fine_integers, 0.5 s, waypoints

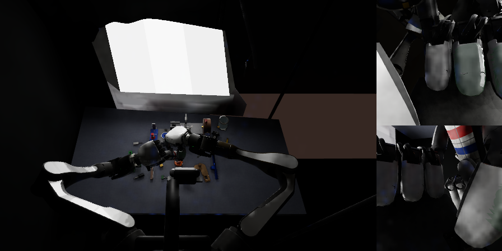R 368 50 182, -39 48 -79, -81 -59 4, 50, tips 29 111 71, 31 37 77, 19 75 5, 35 73 -7, 50 72 -24. L 349 77 199, -7 -77 -63, 26 -63 74, 41, tips 38 -111 67, 38 -43 70, 19 -76 8, 34 -73 -5, 46 -74 -24. Camera -130 -3 1137, 57 -1 -82, 0 -100 2
36797,5039,18150,-24411,12562,8664,4985,2900,11079,7082,3131,3703,7672,1924,7537,491,3523,7297,-720,4971,7211,-2404,34927,7727,19917,22484,2558,-2244,4146,3811,-11064,6676,3837,-4334,7033,1914,-7594,806,3409,-7350,-538,4582,-7372,-2413

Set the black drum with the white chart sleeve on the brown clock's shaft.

36216,5633,17447,-24401,12540,8794,4015,2928,10826,7058,3134,3733,7666,1924,7538,491,3521,7297,-722,4970,7211,-2404,34936,7750,19934,22480,2553,-2230,2753,3827,-11107,6660,3839,-4249,7047,1917,-7594,810,3409,-7350,-538,4582,-7372,-2414
